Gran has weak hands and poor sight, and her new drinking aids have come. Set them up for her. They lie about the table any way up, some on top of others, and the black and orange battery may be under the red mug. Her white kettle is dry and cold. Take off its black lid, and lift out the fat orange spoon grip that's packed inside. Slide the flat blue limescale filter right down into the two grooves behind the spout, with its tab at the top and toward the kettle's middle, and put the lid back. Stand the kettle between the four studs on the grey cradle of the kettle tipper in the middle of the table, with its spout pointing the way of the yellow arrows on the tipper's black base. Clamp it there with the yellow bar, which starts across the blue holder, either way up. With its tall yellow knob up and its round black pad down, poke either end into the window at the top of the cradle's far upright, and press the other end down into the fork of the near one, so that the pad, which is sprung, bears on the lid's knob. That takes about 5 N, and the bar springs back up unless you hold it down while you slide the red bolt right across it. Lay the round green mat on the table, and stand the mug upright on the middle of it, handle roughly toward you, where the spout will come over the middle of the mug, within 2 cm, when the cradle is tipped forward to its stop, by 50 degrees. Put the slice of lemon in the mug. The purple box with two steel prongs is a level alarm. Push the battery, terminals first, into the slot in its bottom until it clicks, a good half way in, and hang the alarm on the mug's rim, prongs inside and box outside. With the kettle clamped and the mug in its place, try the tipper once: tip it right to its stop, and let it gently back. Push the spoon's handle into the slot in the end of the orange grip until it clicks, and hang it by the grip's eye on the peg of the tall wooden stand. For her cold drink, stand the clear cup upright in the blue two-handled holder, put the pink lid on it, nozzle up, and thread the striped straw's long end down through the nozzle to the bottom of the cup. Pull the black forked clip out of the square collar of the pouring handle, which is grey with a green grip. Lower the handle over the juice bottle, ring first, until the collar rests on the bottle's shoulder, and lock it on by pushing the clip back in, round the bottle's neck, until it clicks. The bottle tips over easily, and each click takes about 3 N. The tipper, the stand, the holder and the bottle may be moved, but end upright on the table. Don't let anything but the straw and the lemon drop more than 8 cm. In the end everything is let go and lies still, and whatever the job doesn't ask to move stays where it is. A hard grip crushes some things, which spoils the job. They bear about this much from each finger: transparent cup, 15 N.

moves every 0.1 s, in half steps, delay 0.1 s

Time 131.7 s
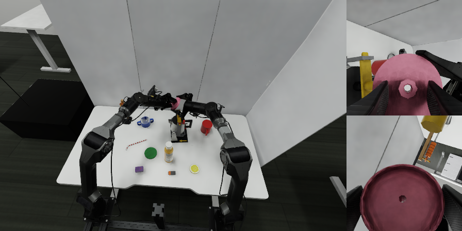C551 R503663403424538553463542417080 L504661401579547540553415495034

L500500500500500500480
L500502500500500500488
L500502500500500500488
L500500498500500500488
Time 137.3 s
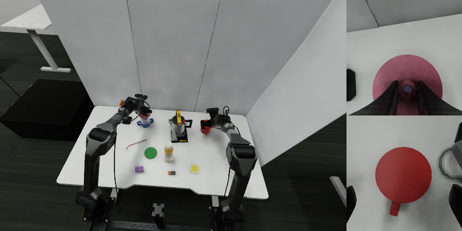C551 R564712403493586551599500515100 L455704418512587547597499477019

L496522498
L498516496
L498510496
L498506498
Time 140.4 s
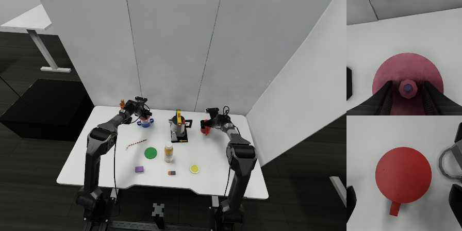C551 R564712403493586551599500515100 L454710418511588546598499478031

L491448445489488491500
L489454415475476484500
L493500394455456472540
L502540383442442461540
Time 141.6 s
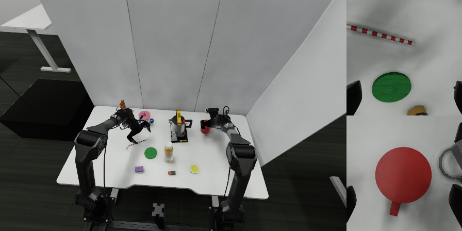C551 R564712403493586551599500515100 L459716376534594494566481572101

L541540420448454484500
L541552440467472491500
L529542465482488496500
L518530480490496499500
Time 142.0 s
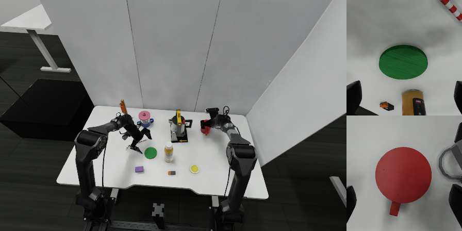C551 R564712403493586551599500515100 L464721365544588482545496589101

L511514485492500499500
L507510485492500499500
L507510485492500499500
L507510485492500499500
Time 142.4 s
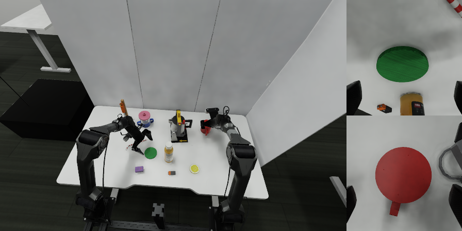C551 R564712403493586551599500515100 L465722365545588482543497590101

L505508486494500499500
L503504488
L501502492
hold
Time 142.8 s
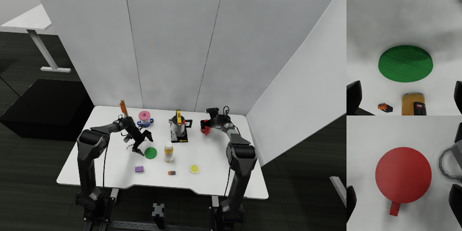C551 R564712403493586551599500515100 L465723364545587480543499590101

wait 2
L511518493
L521536488
L529550485
L529554491502502500500
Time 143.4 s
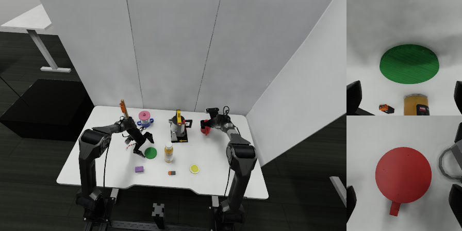C551 R564712403493586551599500515100 L468727361545586478543501590101

L522542498
L516530501
L508516505
L503508506
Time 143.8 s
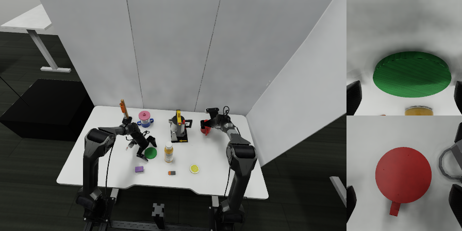C551 R564712403493586551599500515100 L471733359545586476544502590101

L501504508
L499502508
L499502508
L499502508
L499500506
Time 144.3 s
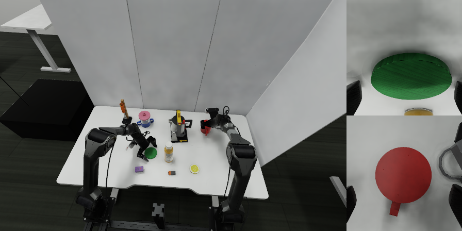C551 R564712403493586551599500515100 L472734359545586477544501590101

L500500504
L500500502502500500463
L500500502500500500463
L500500500500500500478
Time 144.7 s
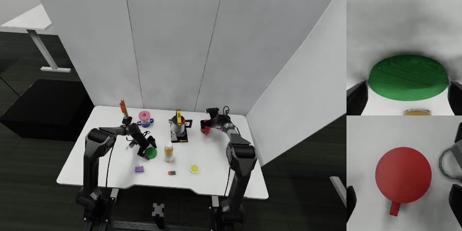C551 R564712403493586551599500515100 L472734360545587478544500590083

L500500500500500500486
L500500500500500500486
L500500500500500500486
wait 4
L503476506500496500490
L505452512
L525450558502476504490
L547452604505458506490
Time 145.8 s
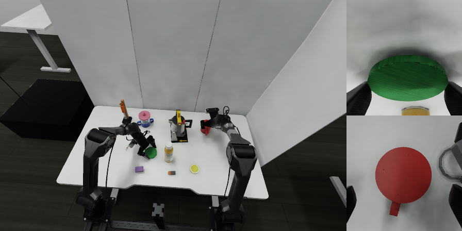C551 R564712403493586551599500515100 L472732361545587479541501591079

L564468635505442506490
L568486641500434502490
L568496633500432498490
L567496627500434496490
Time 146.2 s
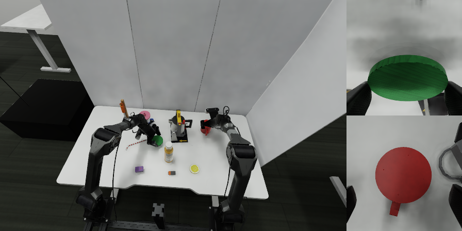C551 R564712403493586551599500515100 L482728383547588495512500599079

L553500600501448494490
L541506575501460494490
L522504542502476496490
L510500523502488498490
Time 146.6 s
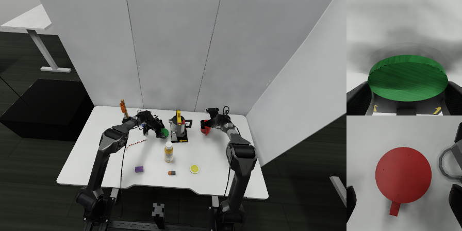C551 R564712403493586551599500515100 L490730398549587508484501599079

L505494512
L503490510
L503490510
L503490510
L503490508
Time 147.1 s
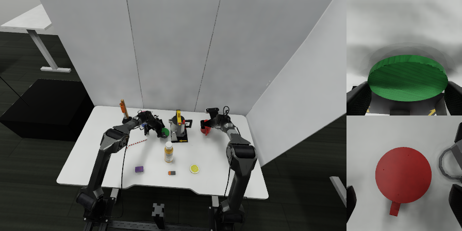C551 R564712403493586551599500515100 L491731399549587509481501598079

L502494504
L500496502
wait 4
L500510502
L502522502
L502526502500498500490
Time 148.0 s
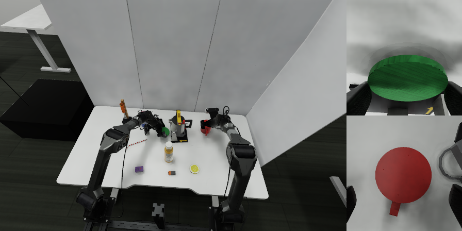C551 R564712403493586551599500515100 L491730400549586510480500598079

L502530500
L502522496
L501516494
L501512494
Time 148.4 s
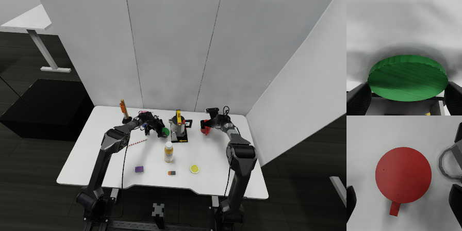C551 R564712403493586551599500515100 L491733401549587512479499598079

L501512492
L501512492
L501510492
L499508494498500502518
L500506496498500502518
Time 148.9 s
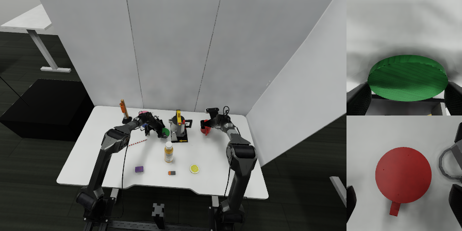C551 R564712403493586551599500515100 L491734401549586511479499598081

L500502498500500500512
hold
hold
hold
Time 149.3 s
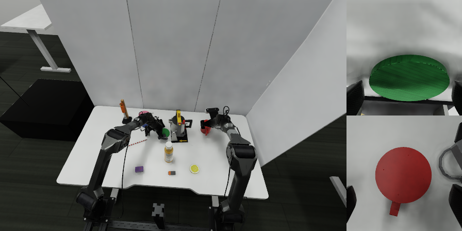C551 R564712403493586551599500515100 L491734400549587511479500598095

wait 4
R499518512
R498536524
R499550532
R497554534
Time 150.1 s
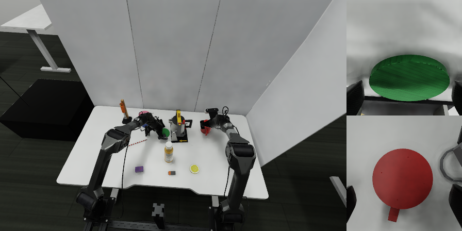C551 R564715405493586550599500515100 L491734400549587511479500598095

R496540528
R496526522
R495510514
R497502508
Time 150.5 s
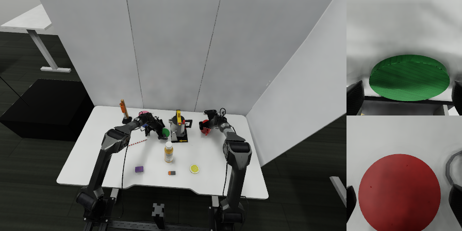C551 R564723408493586550599499515100 L491734400549587511479500598095

R499498506
R498498504
R496498504
R496500504
R498500504500502500460
R498500502500502500460
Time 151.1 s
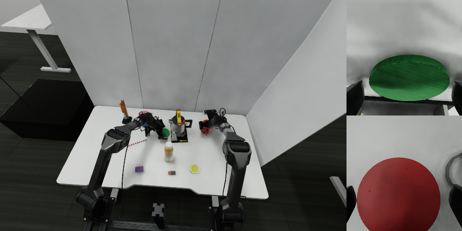C551 R564723409493586550599499515093 L491734400549587511479500598095

R498500500500502502471
R498500498498500500485
R498500498498500500485
R500500498500500500485
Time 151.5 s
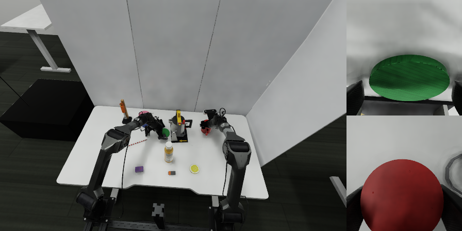C551 R564723410493586551599499515072 L491734400549587511479500598095

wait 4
R498476498500502502490 L488478497
R498452496500504504490 L473456494
R483414487500522526490 L480412496510508499505
R469378485506540548490 L486378499522516498505
R458354484510556567490 L508354497538526495500
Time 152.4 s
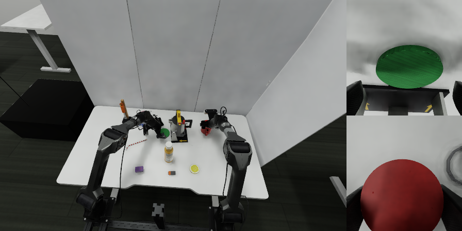C551 R563718407491587548599506508072 L489726400550586513481496598098

R454354478511564577490 L524346494548532494500
R453364468505564584490 L531344489554534495500
R453372464501562586490 L539342483556534495500
R453374462498560589490 L536340475558534495500
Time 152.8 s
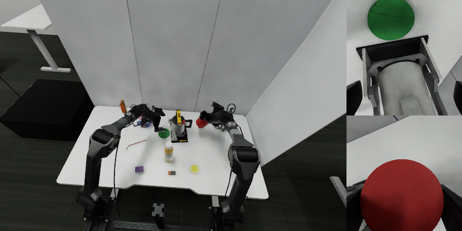C551 R554697403476578558586545475072 L491701399555580525497472596099

R453372462496556591490 L532342471558532495500
R444380461492550595490 L525342466560530497500
R436386459488546597490 L525342460560530495500
R420400463478536598490 L524354458558528497500
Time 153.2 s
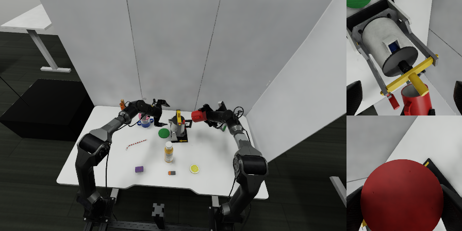C551 R545680397461565565542576450072 L496675393563568538513443581099

R407410464472528599490 L525364460556524497500
R395430469468516591490 L535418483540516497500
R387444470467506583490 L545468506524510498500
R404456476472500567490 L535496515512504499500
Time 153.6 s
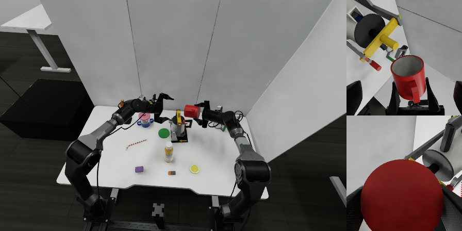C551 R531668393443551564491574434072 L500656388569555546521423561099

R420464481477498554490 L523498512506502499500
R453476490485498533490 L513498509
R475484494492496519490 L509492507
R490486495497496508490 L508494505
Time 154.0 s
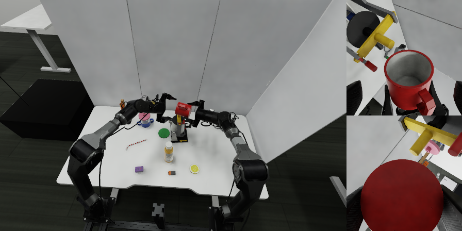C551 R520664391432542560472561426072 L503657389570554546522422559099

R492484497501496506490 L508494505
R494482499503498506490 L506496503
R494482499504498504490 L504498504
R496484498
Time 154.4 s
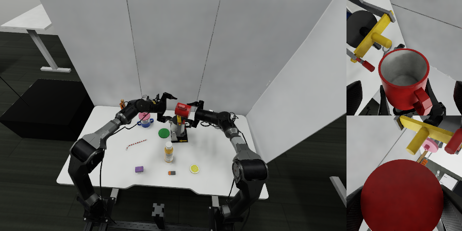C551 R519665390431542559471559425072 L504656389570554547522421558099

R498486498
R498488498
R500492498
R500494500
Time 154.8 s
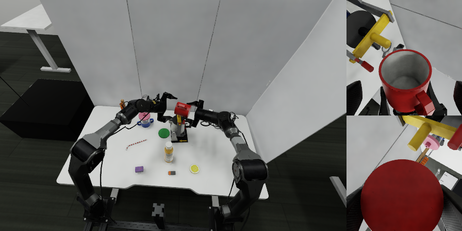C551 R519664390430541559471560425072 L504656389570554547522421557099

R500496500
R500496500
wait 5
L515512509
L528522520498502498500
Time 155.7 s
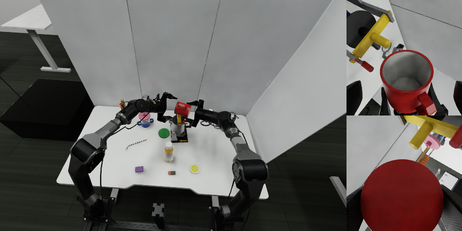C551 R519663390430540559472560425072 L504656390570553547522421557099

L538530525
L540532525
L534522519
L525514514
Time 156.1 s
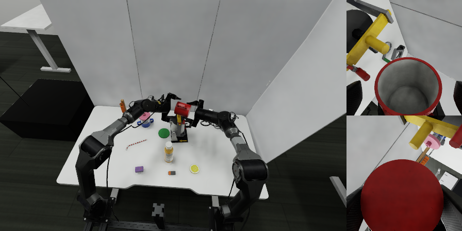C551 R518663390430540559472560425072 L510661394571554546523421557099

L513506507
L504500504
hold
hold
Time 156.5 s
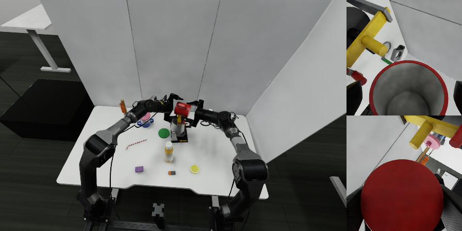C551 R518663390430540559472560425072 L512663395571554546523421557099

hold
hold
L500500500500500500460
L500500500500502500460
